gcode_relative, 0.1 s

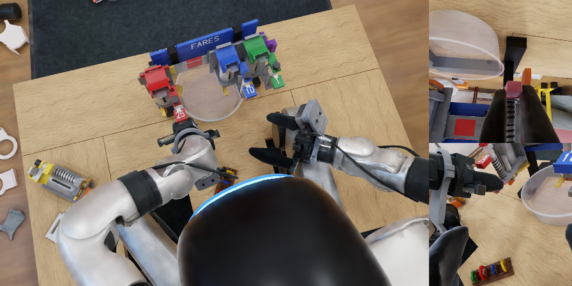R 224 -114 331, 63 69 -35, 55 -72 -42, 85. L 317 19 291, 63 -3 -77, 1 100 -4, 12. Camera 118 34 942, 21 -9 -97, -38 -92 0

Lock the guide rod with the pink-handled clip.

T1 G91 G1 X0.0 Y0.0 Z0.0 A0.0 B0.0 C0.0 S85.0
T2 G91 G1 X0.6 Y0.0 Z0.2 A-0.1 B-0.2 C0.2 S0.0
